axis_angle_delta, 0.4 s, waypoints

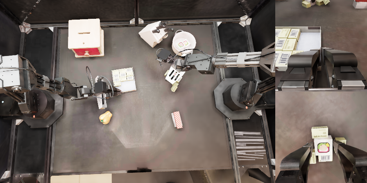R 134 -170 26, 10 11 -99, 77 -63 1, 39. L 53 95 27, 10 -90 -43, -99 -11 1, 1. Camera -146 15 917, 22 -1 -98, -4 -100 0

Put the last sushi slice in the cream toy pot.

right position: 0.0 0.0 1.4; rotation: 0.93 -0.36 0.02 2.5; gripper: 2.4
left position: 0.0 0.0 0.0; rotation: -0.02 -0.29 -0.96 0.1; gripper: 0.0
